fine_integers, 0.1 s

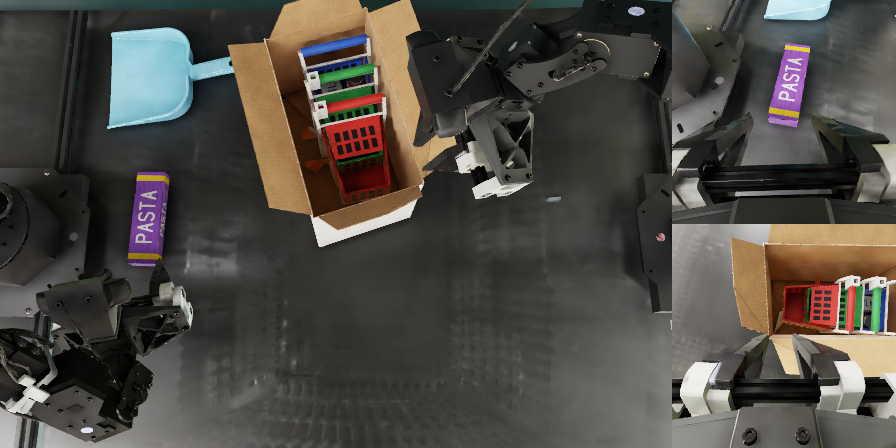R 59 -71 219, -13 52 -84, 96 27 1, 25. L -50 291 63, 80 16 -57, 20 -98 0, 62. Camera -165 8 802, 24 3 -97, 1 -100 -3
5859,-7089,21869,-16056,-21170,-4790,2477,-5018,29097,6318,-26953,-2732,-14077,6151

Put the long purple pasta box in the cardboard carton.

5860,-7087,21859,-16063,-21150,-4803,2634,-4426,29470,6242,-26545,-2625,-14574,6250
